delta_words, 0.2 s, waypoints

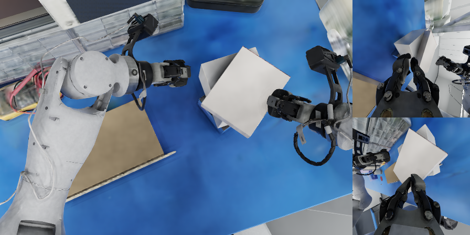R 200 681 186, -57 67 47, 78 62 5, 0. L 22 710 259, 76 60 26, 64 -76 -10, 0. Camera 887, 0 98 21, 100 0 0

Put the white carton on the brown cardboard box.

R right 19 up 3 near 6 tipnear 5 cw 6 tipleft 5 L right 25 up 4 away 15 tipnear 1 cw 1 tipright 1
